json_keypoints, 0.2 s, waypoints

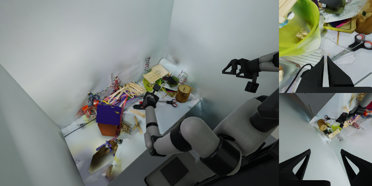R 200 -244 438, 57 2 -82, 46 82 34, 89. L 515 -67 30, 27 -67 -70, -95 -31 -6, 9. Camera 23 432 955, 50 -37 -78, -58 -82 1
{"right": {"points": [131.9, -247.1, 537.2, 174.4, -289.1, 419.7, 225.1, -199.7, 456.8]}, "left": {"points": [483.3, 12.9, 113.1, 501.5, -71.6, 28.6, 528.9, -62.5, 30.4]}}

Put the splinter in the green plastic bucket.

{"left": {"points": [488.4, 12.5, 111.1, 506.3, -72.0, 26.6, 533.0, -63.4, 28.4]}}
